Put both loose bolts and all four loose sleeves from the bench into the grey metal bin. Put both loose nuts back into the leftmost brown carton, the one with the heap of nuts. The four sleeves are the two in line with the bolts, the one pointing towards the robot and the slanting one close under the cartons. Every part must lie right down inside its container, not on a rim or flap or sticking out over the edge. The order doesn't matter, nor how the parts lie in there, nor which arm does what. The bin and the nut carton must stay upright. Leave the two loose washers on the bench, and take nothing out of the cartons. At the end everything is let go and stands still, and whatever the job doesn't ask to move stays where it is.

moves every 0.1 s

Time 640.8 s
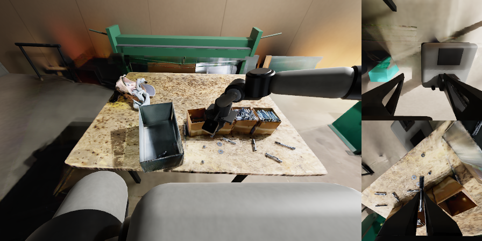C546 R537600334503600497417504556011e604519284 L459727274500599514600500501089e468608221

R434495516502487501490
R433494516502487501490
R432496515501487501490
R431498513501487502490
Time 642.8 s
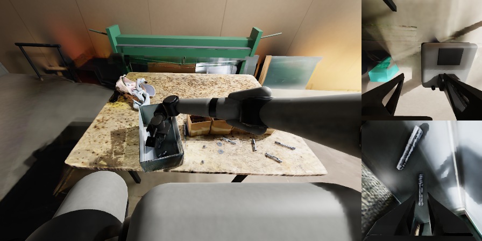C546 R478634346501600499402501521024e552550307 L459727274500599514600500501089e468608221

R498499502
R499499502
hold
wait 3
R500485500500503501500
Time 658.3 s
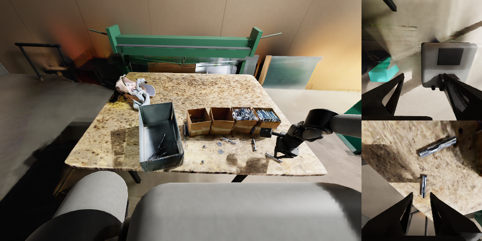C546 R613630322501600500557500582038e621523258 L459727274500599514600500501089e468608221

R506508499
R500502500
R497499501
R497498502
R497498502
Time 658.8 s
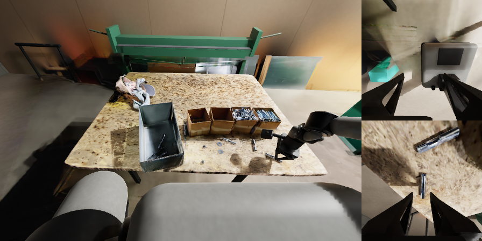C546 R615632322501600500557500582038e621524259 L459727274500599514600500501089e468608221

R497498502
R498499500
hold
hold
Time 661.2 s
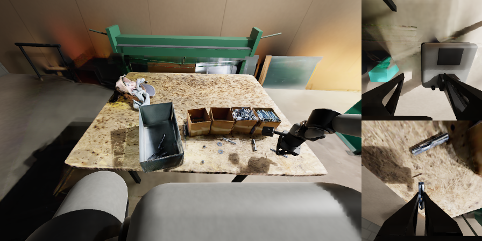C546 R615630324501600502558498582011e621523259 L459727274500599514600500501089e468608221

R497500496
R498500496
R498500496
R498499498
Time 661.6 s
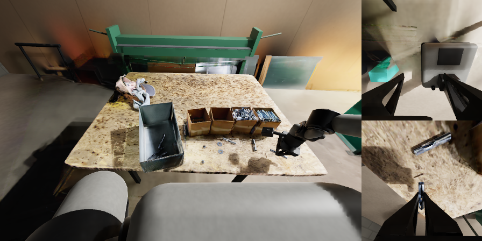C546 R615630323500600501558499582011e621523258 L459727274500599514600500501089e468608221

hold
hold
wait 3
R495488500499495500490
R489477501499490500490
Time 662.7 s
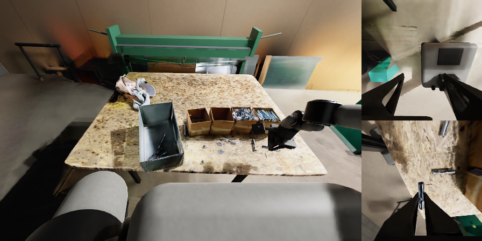C546 R597617323500600496525504597011e620518256 L459727274500599514600500501089e468608221

R443483507500472500490
R442484508500471501490
R441486507500471501490
R441486507500471500490
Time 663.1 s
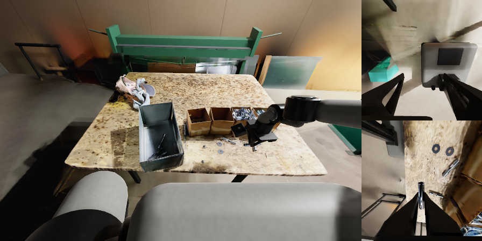C546 R575612324501600494486506599011e619520262 L459727274500599514600500501089e468608221

R440487506500471500490
R440487507500471500490
R440488507500471500490
R439488507500471500490
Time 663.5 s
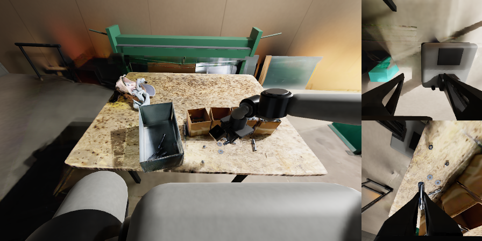C546 R551607324503600493449508586011e614525274 L459727274500599514600500501089e468608221

R440488506500471500490e475505538
R442489507500472499490e471503538
R442487508501472499490
R439486508501471500490
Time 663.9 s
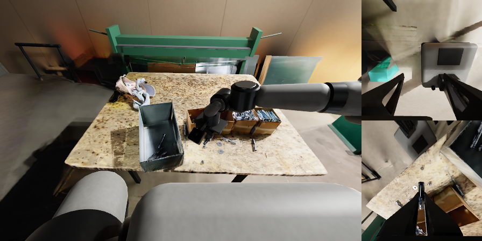C546 R528604325507599493420510559011e603528288 L459727274500599514600500501089e468608221

R439490509501471500490
R439493509502472499490e452500535
R439501507501472499490e447498532
R439506506501471499490
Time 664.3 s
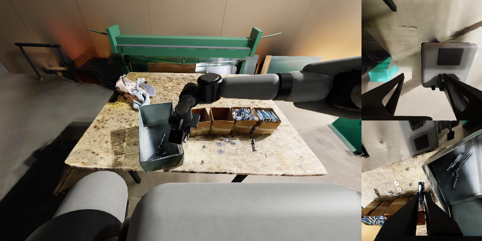C546 R506603328512599497404512524011e585530301 L459727274500599514600500501089e468608221

R442519504501472500490
R448530502501472500490e445514517
R463543501500473499490e451514511
R472548501500473500490
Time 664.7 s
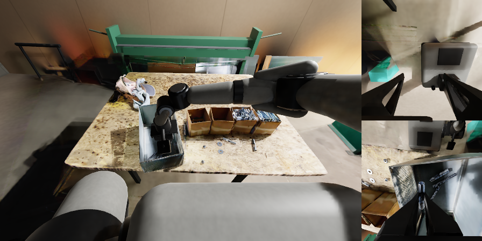C546 R489616329514599502402514485011e566536307 L459727274500599514600500501089e468608221

R481544501500476501490
R490543498500480500490
R494532498500487501490
R495523499499494501490
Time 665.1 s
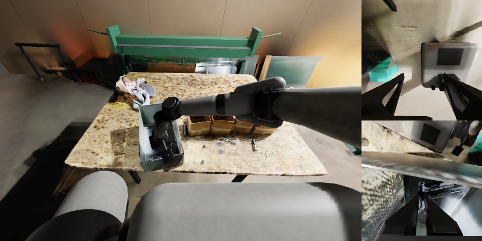C546 R487631329514599506408515463011e557544307 L459727274500599514600500501089e468608221

R496511499499497501515
R497504500500499501515
R496500499500499502513
R497500500
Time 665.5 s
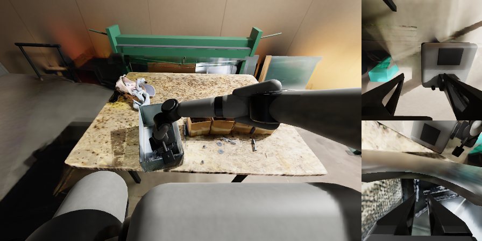C546 R486633329514599506409515462024e556545307 L459727274500599514600500501089e468608221

R498501501
R498501501
hold
hold
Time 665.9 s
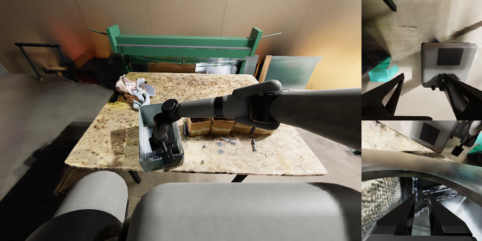C546 R486633329513599506409514462024e556545307 L459727274500599514600500501089e468608221

hold
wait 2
R499484500500501500500
R500469500500503500500
R502448502500506500500
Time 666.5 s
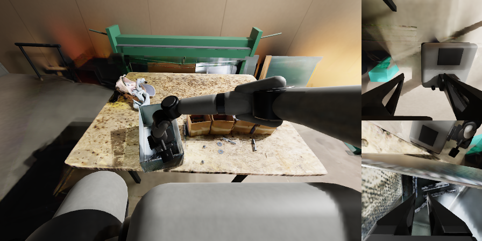C546 R485626327512599504408513463024e558542307 L459727274500599514600500501089e468608221

R505436505501509501500
R517436507501509500514
R527442508501509500514
R543458510501509499509e535455487
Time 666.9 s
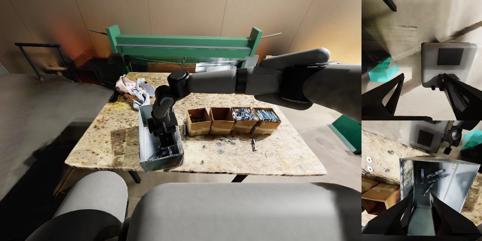C546 R491603328510599503404510473037e569528306 L459727274500599514600500501089e468608221

R553470510501509500500e539458482
R563486510500510500500
R567497508499510501500
R570510506499510501500
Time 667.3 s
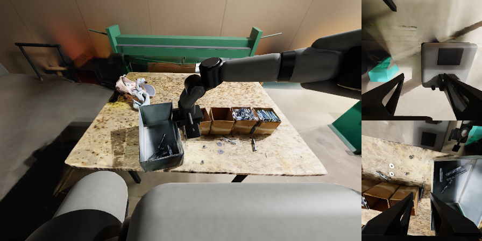C546 R514599332508600501402508485037e585518298 L459727274500599514600500501089e468608221

R568515506500510501500
R566519507500510501500
R565521505499509501500
R565522504499509501500
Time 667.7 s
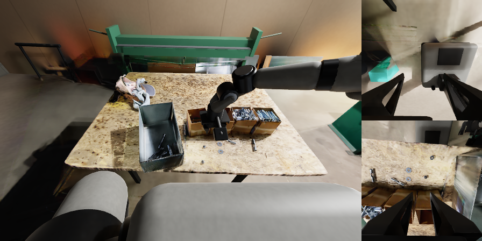C546 R538606335506600501400506496037e598517289 L459727274500599514600500501089e468608221

R565522505500510501500
R567522505500510501500
R568523505499510501500e522509480
R567523505499510501500e519511483
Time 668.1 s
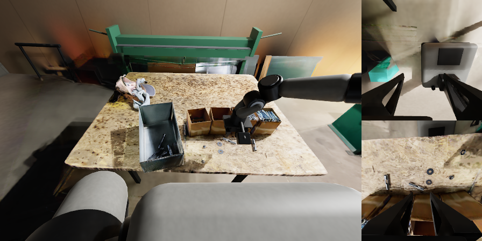C546 R563615337504600500400504507037e607520281 L459727274500599514600500501089e468608221

R565523506500510502500
R563524504500510501500
R562523504500510501500
R551522503500508501500
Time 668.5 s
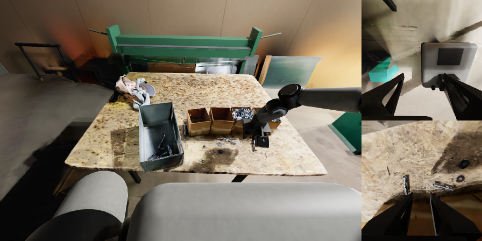C546 R587625340501600500402501520037e611525278 L459727274500599514600500501089e468608221

R544520503500507501500
R528518501500504501500
R519516501
R507509501
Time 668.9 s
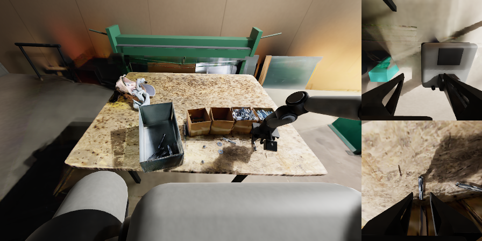C546 R598632340500600500403500524037e612529278 L459727274500599514600500501089e468608221

R502502502
R501498502
R501497502
R501497502
R501498502
R501498501
R501498501
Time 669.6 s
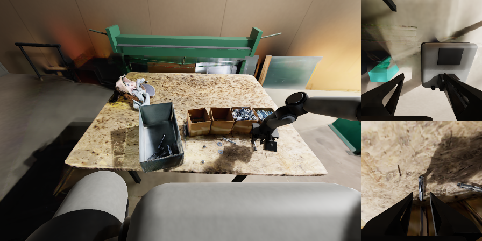C546 R598632341500600500403500524037e612530278 L459727274500599514600500501089e468608221

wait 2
R501506501500499500500
R502512501500497500500
R500515500499496500500
R497516497498496500500
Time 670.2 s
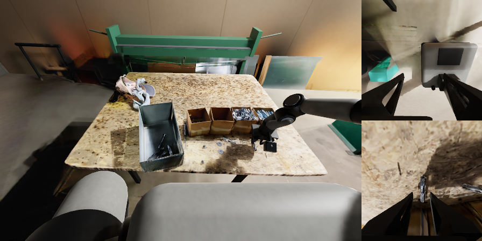C546 R599635342501600500402501521037e611532280 L459727274500599514600500501089e468608221

R497511499
R498508499
R499506499500500501487
R499505499500500501487
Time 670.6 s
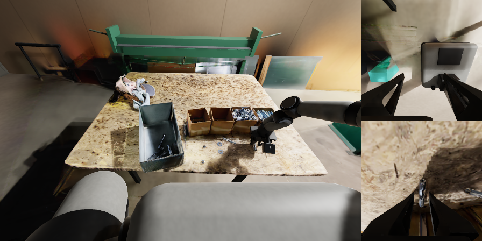C546 R599638341500600500402500520028e611534281 L459727274500599514600500501089e468608221

R499504499500500500468
R499502500500500500477
R499502500500500500490
R499502500500500500490
R499502500500500500490
R500496499
R500490499
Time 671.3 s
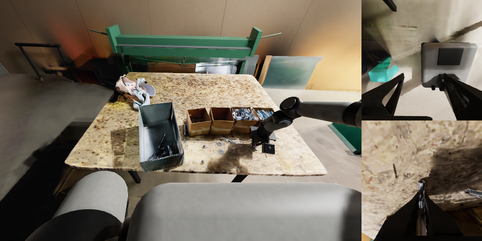C546 R599638341500600500402500520011e611533281 L459727274500599514600500501089e468608221

R500478499
R501468500
R501476501
R501490500
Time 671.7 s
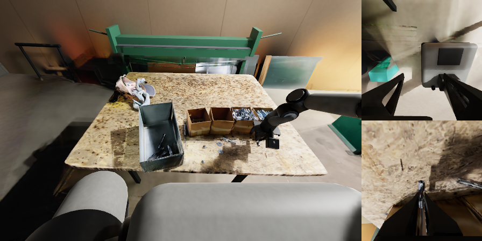C546 R599630343500600501402500520011e612529279 L459727274500599514600500501089e468608221

R500499496
R499500496
R499500496
R499500496
R499500497
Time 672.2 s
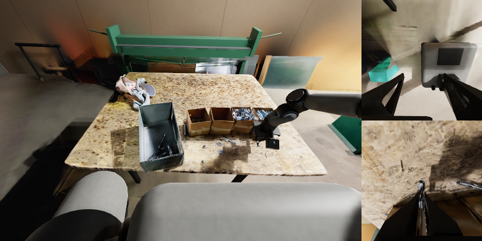C546 R599630342501600501402500520011e612529279 L459727274500599514600500501089e468608221

hold
hold
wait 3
R494488500
R488476500500499501490
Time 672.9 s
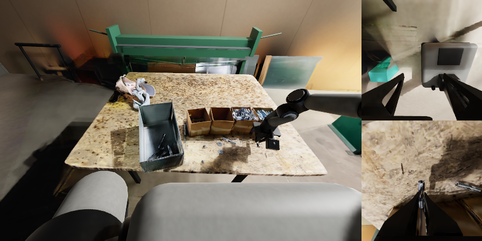C546 R597629340500600499402500520011e612527278 L459727274500599514600500501089e468608221

R469467505502498502490
R456464509503498502490
R444470507502497503490
R440476507502496503490
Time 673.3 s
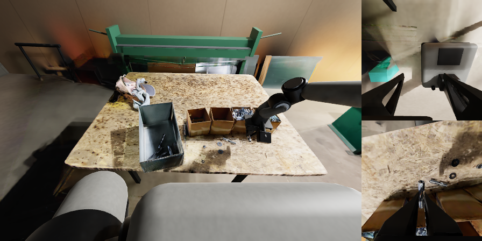C546 R580617341497600499402497517011e610522278 L459727274500599514600500501089e468608221

R437480507502496503490
R436482506502496503490
R436484507502497503490
R436485506502497503490
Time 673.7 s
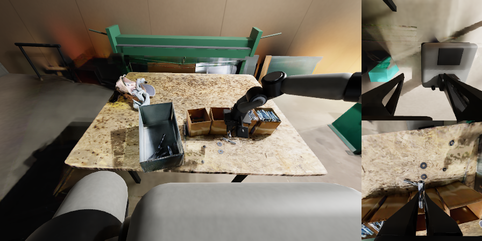C546 R555611342492600500401492513011e606521283 L459727274500599514600500501089e468608221

R435486505501496503490
R433486504501496503490e483510522
R433485505502497504490e481512523
R432485504501497505490
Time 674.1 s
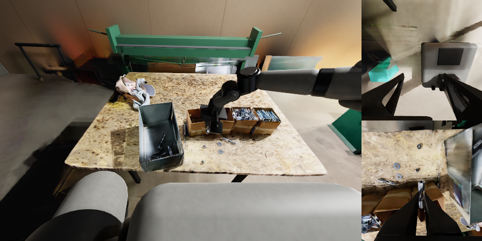C546 R529606343488599501401488508011e598524291 L459727274500599514600500501089e468608221

R435488503500497503490
R433487505501497504490
R433488507502497504490
R434492505501497504490
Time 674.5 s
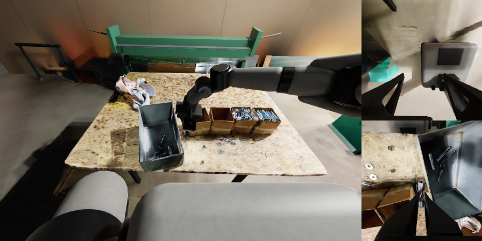C546 R504602343484599501401484502011e586529300 L459727274500599514600500501089e468608221

R433499504500498504490
R432504503500498504490
R438518503501497503490
R444528503501497503490
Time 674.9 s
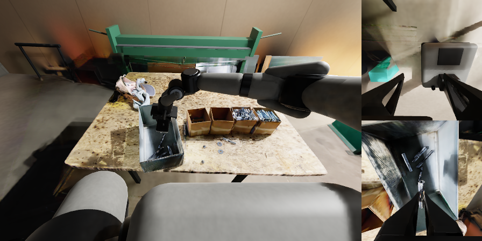C546 R480607343481598500402481499011e569537307 L459727274500599514600500501089e468608221

R459541502500498504490e463536505
R468548501500497505490e469536500
R481547500500498504490
R490541501500499504490
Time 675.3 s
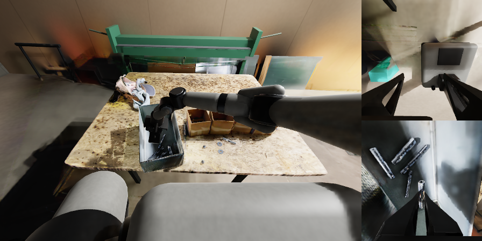C546 R470625344477597499403477496011e558549307 L459727274500599514600500501089e468608221

R494529500500499503490
R496523501
R496511501501500501515
R496502500501499501515
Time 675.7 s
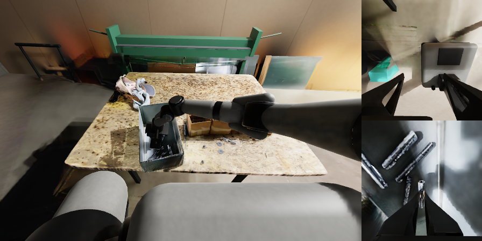C546 R470633344476597499403476496017e555554306 L459727274500599514600500501089e468608221

R497498502501500501513
R497498503
R497498503
R497497503
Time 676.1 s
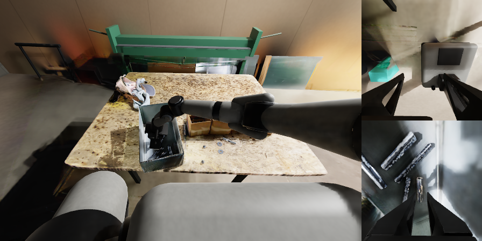C546 R469633344475597499403475495024e555554306 L459727274500599514600500501089e468608221

R499498503
R499499502
hold
hold
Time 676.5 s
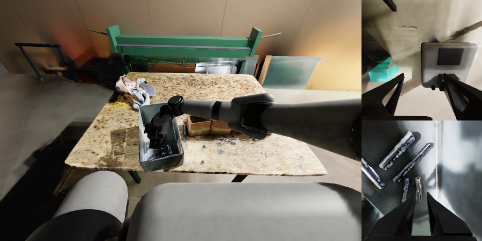C546 R469633344475597499403475495024e555553306 L459727274500599514600500501089e468608221

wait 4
R501484501499506500500
R501469501498511500500
R507451499496518499500
R513444500496524499500
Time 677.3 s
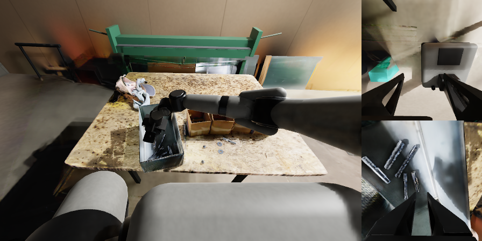C546 R469620344474597501405474516024e562549307 L459727274500599514600500501089e468608221

R530448500495526499500
R543456501495527499500
R557472501494528499514
R562482500494527499514
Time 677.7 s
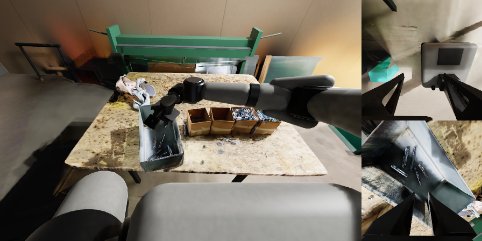C546 R485604344474597505418476552033e579541304 L459727274500599514600500501089e468608221

R565494499494527500509
R564500499495528501500
R562507498496528503500
R561513496495527503500
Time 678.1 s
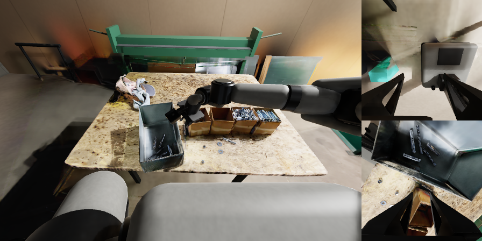C546 R509604345474596510445477581037e597537295 L459727274500599514600500501089e468608221

R562516495495527504500
R561514496496528504500
R560515496496528504500
R559517494496528504500e528505468
